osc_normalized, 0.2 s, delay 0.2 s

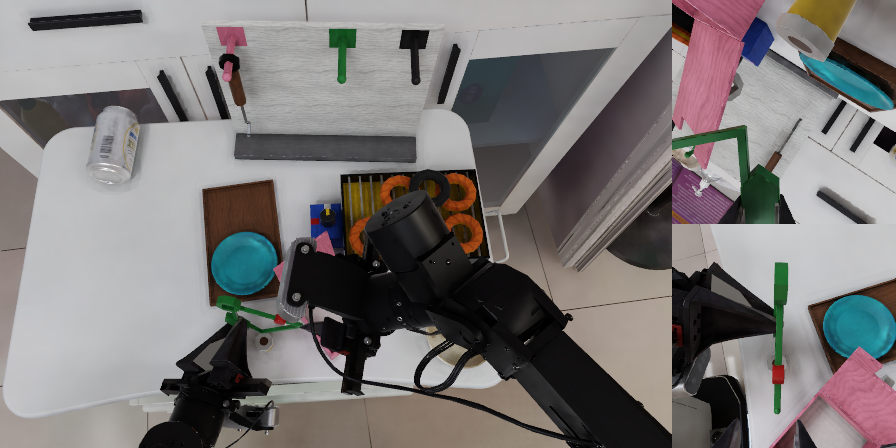R 281 38 194, 4 69 -72, 98 -16 -10, 27. L 280 138 109, 92 -25 -29, 5 83 -55, 17. Camera 158 12 761, 38 0 -93, 1 -100 0

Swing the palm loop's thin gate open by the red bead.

[0.000, 0.000, 0.000, 0.000, 0.000, 0.000, 0.40, 0.000, -0.001, -0.003, 0.000, 0.000, 0.000, 1.00]
